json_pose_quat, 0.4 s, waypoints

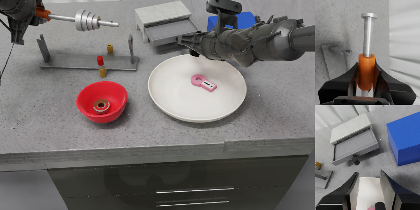R 454 -153 68, 80 24 -55, 7 -95 -32, 37. L 504 225 141, 71 -6 -70, 68 -19 70, 24. Camera -133 -34 480, 69 -1 -72, -4 -100 -2
{"right": {"position": [0.454, -0.153, 0.068], "rotation": [0.159, -0.880, 0.043, -0.445], "gripper": 0.037}, "left": {"position": [0.504, 0.225, 0.141], "rotation": [0.265, 0.720, 0.577, 0.279], "gripper": 0.024}}

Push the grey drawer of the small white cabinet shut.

{"right": {"position": [0.476, -0.136, 0.062], "rotation": [0.111, -0.894, -0.041, -0.432], "gripper": 0.036}, "left": {"position": [0.507, 0.221, 0.092], "rotation": [0.235, 0.694, 0.604, 0.313], "gripper": 0.000}}
